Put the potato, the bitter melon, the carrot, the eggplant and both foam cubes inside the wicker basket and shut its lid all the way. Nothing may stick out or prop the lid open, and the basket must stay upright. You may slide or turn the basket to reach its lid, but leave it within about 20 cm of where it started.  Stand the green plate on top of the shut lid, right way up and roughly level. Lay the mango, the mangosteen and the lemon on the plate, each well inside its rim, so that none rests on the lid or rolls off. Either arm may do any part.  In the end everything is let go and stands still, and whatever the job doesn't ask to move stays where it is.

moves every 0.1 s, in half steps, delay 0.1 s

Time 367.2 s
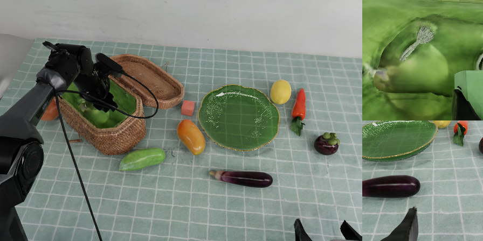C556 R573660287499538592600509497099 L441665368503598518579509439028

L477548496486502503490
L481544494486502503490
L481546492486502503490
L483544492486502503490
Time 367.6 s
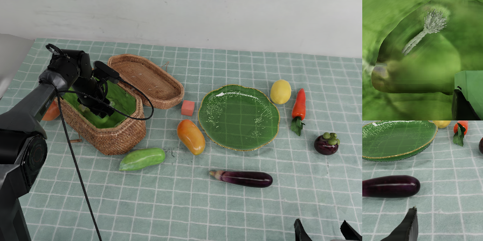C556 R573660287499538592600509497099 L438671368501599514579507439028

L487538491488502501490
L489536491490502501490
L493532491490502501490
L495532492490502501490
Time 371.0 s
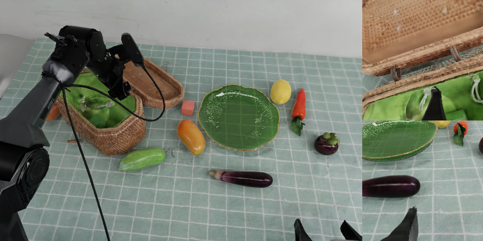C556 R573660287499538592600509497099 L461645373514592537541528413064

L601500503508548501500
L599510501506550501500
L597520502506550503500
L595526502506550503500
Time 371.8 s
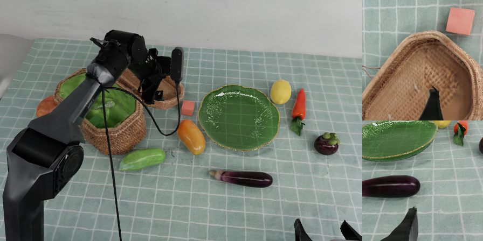C556 R573660287499538592600509497099 L485652375526591532493535406065

L548516497504524500500
L544516497504522500500
L542514496504518500500
L538510498504514498500
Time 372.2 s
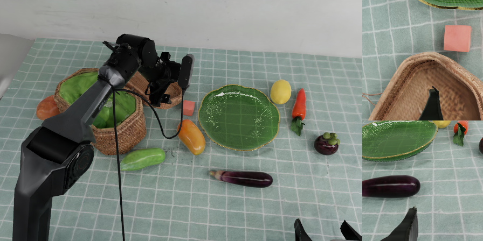C556 R573660287499538592600509497099 L491656376528591529479535409065

L530504499504510496500
L528502501504510496500
L528502503504510496500
L530504503504510496500
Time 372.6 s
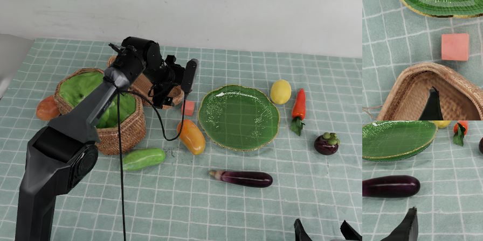C556 R573660287499538592600509497099 L493658376529591528474536410065

L532504499504510496500
L528502497502508496500
L524498497502504496500
L520496498
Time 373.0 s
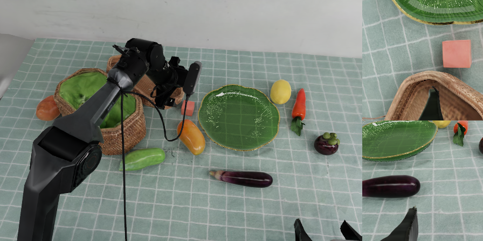C556 R573660287499538592600509497099 L495659376530591528471536412065

L516494498
L516494496
L516496496
L514498497
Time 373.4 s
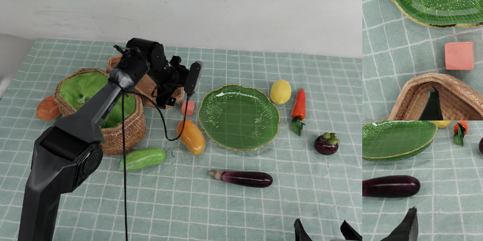C556 R573660287499538592600509497099 L496659376531591528470537412065

L510498497
L504498500
hold
hold
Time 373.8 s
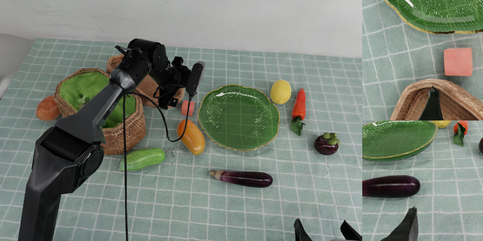C556 R573660287499538592600509497099 L497659376532591528470537412065

hold
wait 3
L503516506
L509532513
L514552521498500500500
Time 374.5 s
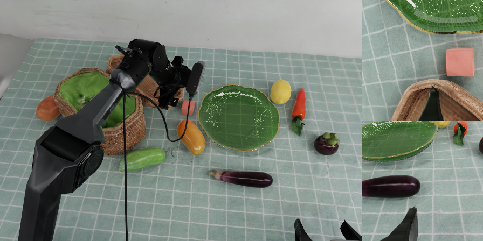C556 R573660287499538592600509497099 L498660377532590528471538412065

L519568526496500502500
L521568526
L521560524498500500500
L516542518
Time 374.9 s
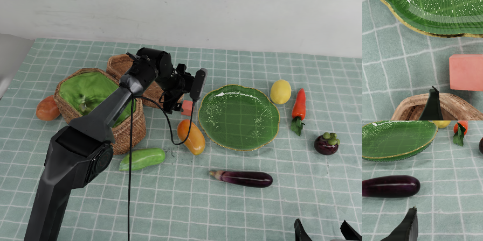C556 R573660287499538592600509497099 L500672380531592526471535411065

L512532517500500500500
L512526515
L511524513
L511522509
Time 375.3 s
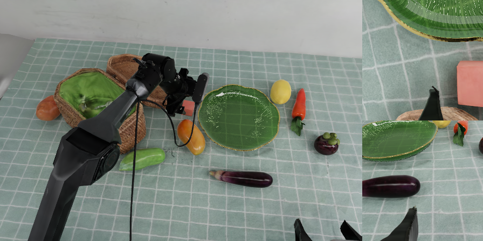C556 R573660287499538592600509497099 L501676382531592525471534411065

L509516507
L509514507500500500500
L509512509
L509516507
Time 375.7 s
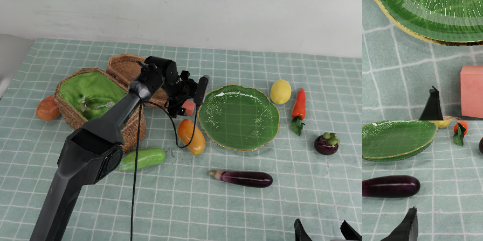C556 R573660287499538592600509497099 L502680383531592525471534411065

L506518503
L504512502498502502460
L502506502498502502460
L500502500498502502460
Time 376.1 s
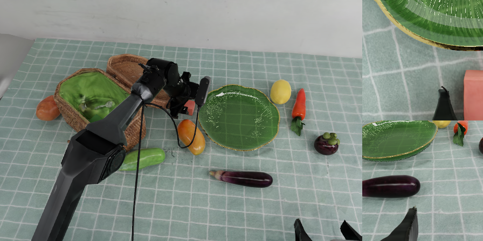C556 R573660287499538592600509497099 L503682384531592526472535411032

L500502496498500502468
L500502496498500502468
L498504496498500502468
L498502496
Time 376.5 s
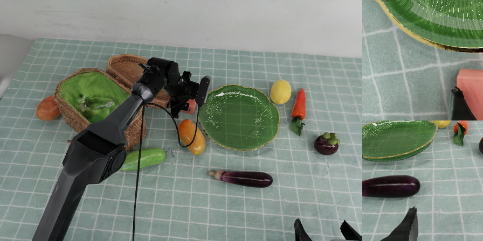C556 R573660287499538592600509497099 L504682384531592525472534410032

hold
hold
hold
L499478492
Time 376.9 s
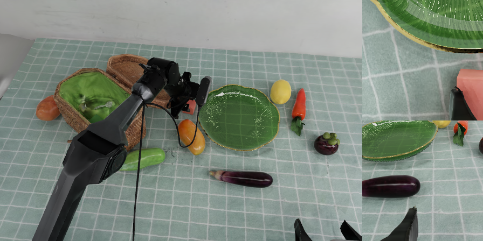C556 R573660287499538592600509497099 L503682384531592524471533410032

L500456484502500500490
L497426474504498498490
L495404470506496495490
L482388466505486493490
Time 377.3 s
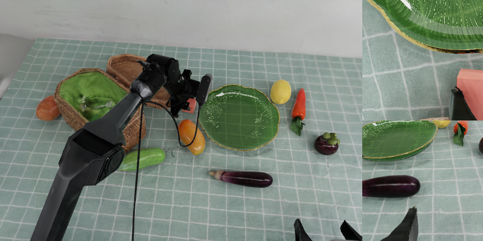C556 R573660287499538592600509497099 L503675381531592525472534410032

L472382461503478492490
L452392461499470492490
L440404464497464492490
L431428471495460492490
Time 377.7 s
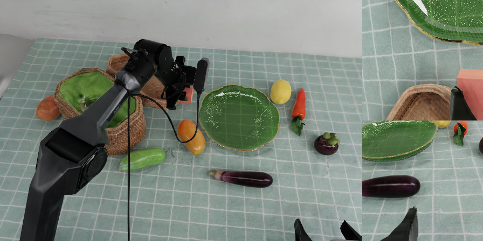C556 R573660287499538592600509497099 L499654374531590531486537408032

L425444476493460493490
L418458483493458493490
L414464485493456493490
L412470485493454493490
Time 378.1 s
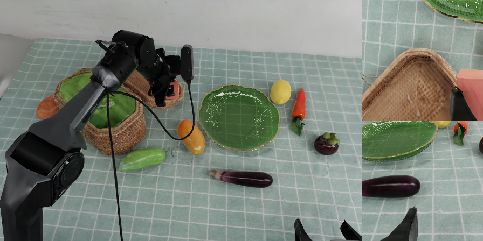C556 R573660287499538592600509497099 L487645370527590534508533406032

L410474486493454493490
L410482488491454493490
L408488488491454493490
L408500486489454493490
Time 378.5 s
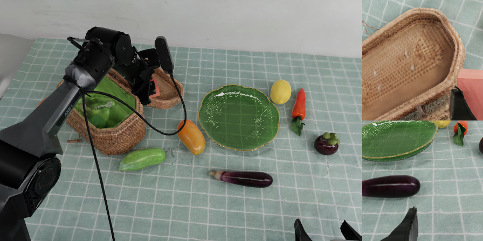C556 R573660287499538592600509497099 L474641368522591536533528410032

L408508484489452495490
L410518488487452495490
L412526489485452496490
L417540493483454496490
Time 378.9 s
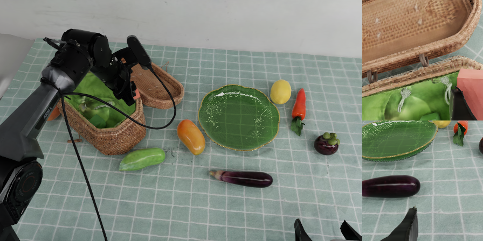C556 R573660287499538592600509497099 L462643365516593535553522418032

L423550492482456498490
L433560493480462498490
L439568494478466500490
L447580494476472501490
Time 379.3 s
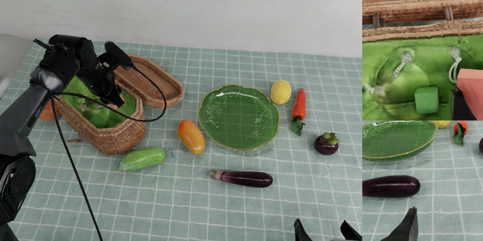C556 R573660287499538592600509497099 L450651365509596528573512433032

L453584491476476503490
L467562491482484502490
L473554491486490501490
L477548492488494501490
